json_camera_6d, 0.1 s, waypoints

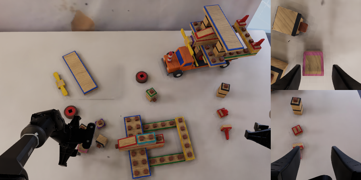R 390 114 688, 10 -23 97, 99 12 -7, 44. L -197 197 803, 17 51 84, -17 86 -49, 45. Camera 845, 0 -48 -88
{"right": {"position": [0.390, 0.114, 0.688], "rotation": [0.104, -0.964, -0.243, 0.989, 0.125, -0.073], "gripper": 0.044}, "left": {"position": [-0.197, 0.197, 0.803], "rotation": [0.972, 0.059, -0.229, -0.167, 0.857, -0.487], "gripper": 0.045}}

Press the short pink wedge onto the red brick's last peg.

{"right": {"position": [0.390, 0.114, 0.689], "rotation": [0.092, -0.966, -0.243, 0.992, 0.111, -0.066], "gripper": 0.045}, "left": {"position": [-0.191, 0.206, 0.825], "rotation": [0.972, 0.055, -0.228, -0.159, 0.869, -0.469], "gripper": 0.046}}
